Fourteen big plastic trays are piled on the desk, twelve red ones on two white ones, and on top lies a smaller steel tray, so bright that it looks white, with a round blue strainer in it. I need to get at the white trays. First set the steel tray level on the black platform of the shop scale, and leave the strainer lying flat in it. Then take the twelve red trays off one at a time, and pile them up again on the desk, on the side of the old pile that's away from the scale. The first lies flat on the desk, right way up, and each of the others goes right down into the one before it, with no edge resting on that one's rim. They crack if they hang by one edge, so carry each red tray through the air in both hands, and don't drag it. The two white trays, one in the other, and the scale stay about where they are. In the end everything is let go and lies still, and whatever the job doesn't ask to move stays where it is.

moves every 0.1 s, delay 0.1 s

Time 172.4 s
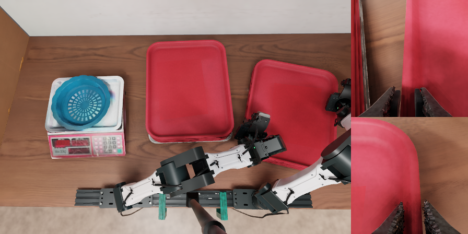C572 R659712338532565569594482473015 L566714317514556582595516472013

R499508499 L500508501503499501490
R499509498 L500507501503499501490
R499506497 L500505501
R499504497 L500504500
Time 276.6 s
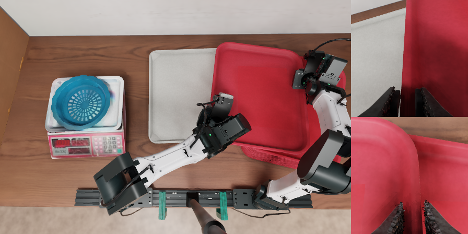C572 R619692352523572566597483484015 L529686323506557582596519480013

R543465490510501495490 L545490499505501497490
R542465492510501495490 L544491499505500498490
R542466494509500495490 L544491499505500498490
R543467495509500495490 L544492500505500497490
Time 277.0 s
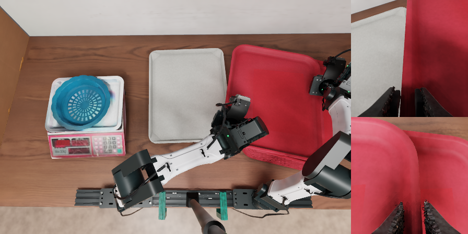C572 R633691345527571565596483478015 L542685321510558581595518475013

R543468496508500495490 L543493500505499497490
R542471495507500496490 L543494499505500498490
R543472495507500496490 L544495499505500498490
R543472494507500496490 L544496499505500498490
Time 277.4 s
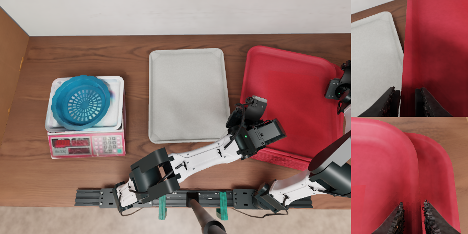C572 R647691341530570565595483475015 L555685320513558581594518472013

R534477496507499496490 L536502499505500498490
R527481499507499496490 L529507499505499497490
R517489503507498496490 L519516501505498498490
R513491506508498495490 L514521503505497498490
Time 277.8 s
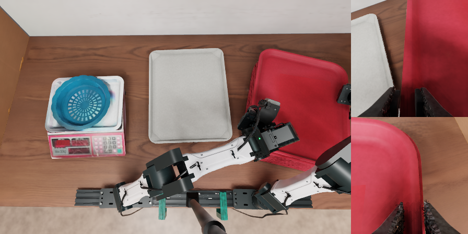C572 R657694337531570564595484472014 L564688318515558580593518469013

R508491505507498495490 L509520502505497498490
R504495502505498497490 L505520500504498499490
R502499500504498498490 L503521499504498500490
R501497500504498498490 L503517499503498501490
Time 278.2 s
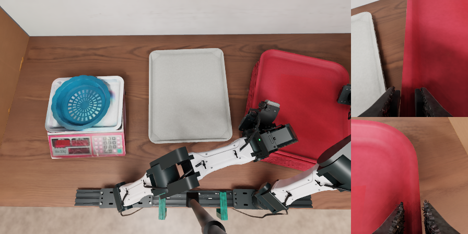C572 R659695338533567567594482472014 L566693319516556581594516470013

R501496500503498499490 L503516499503498501490
R501497499503499499490 L503517499503498501490
R502496499503499498490 L503517499503498501490
R501499499 L503518499502498502490
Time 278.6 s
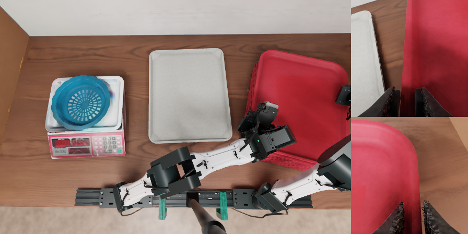C572 R659697338532566568594482472014 L566695319516555582594516471013

R502501499 L503519500502499502490
R502503500 L503521501
R502504500 L503523501
R501504499 L502522501
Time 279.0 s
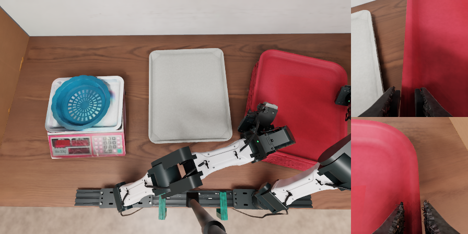C572 R659698339532565569594483472014 L566696319516554583594516471013

R501503499 L502520500
R500502498 L501518500
R500502497 L501517500
R500502497 L501517500
